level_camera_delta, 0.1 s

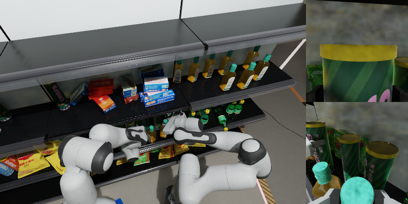R 88 1028 698, -73 53 43, 52 2 85, 33. L -176 1038 681, -17 12 98, 99 1 17, 67. Camera 1248, 0 75 66, 100 1 0

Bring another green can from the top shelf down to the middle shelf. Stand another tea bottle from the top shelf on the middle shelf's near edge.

R485510497501500497494 L506499535504505500494
